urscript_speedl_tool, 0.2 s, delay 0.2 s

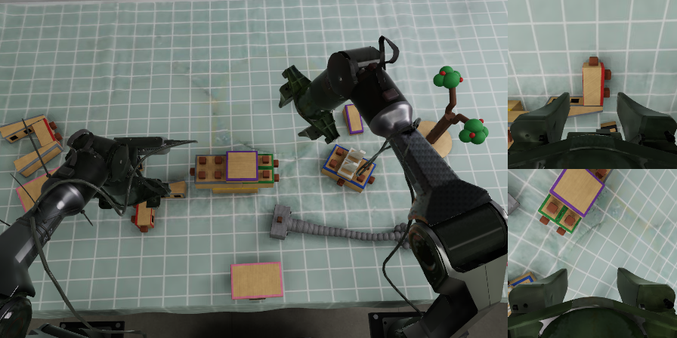R 78 693 389, -29 94 19, -55 -33 77, 57. L -221 782 251, 1 100 0, -100 1 -2, 58. Camera 856, 0 93 38, 100 0 0

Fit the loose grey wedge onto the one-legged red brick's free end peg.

speedl(in_tool([-0.047, 0.031, -0.011, -0.11, 0.18, 0.67]), a=5) # right
rq_move(109) # right
speedl(in_tool([0.000, 0.000, 0.000, 0.00, 0.00, 0.00]), a=5) # left
rq_move(106) # left
